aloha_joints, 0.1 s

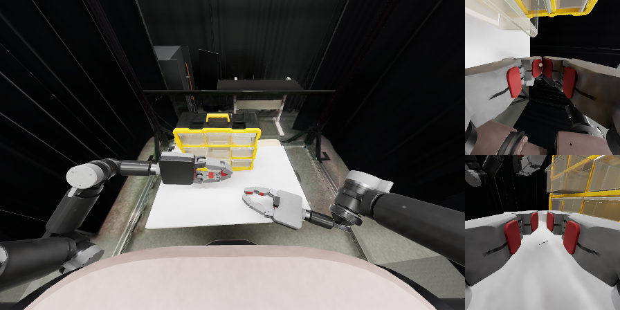R joints -43 99 29 53 -15 -116 28, 358 -63 57, 37 93 -4, 93 -37 -1, 24. L joints -104 -77 119 -120 -70 64 -52, 385 0 214, 12 -96 -26, 4 -26 97, 10. Torso joints 15. Base. Camera 78 -1 669, 66 -1 -75, -1 -100 0
[-1.807, -1.335, 2.077, -2.086, -1.223, 1.110, -0.911, 0.09, -0.752, 1.722, 0.512, 0.929, -0.269, -2.025, 0.496, 0.22, 0.015, 0.000, 0.000, 0.000]

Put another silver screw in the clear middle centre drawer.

[-1.825, -1.326, 2.083, -2.121, -1.193, 1.117, -0.979, 0.09, -0.752, 1.722, 0.512, 0.929, -0.269, -2.025, 0.496, 0.22, 0.015, 0.000, 0.000, 0.000]
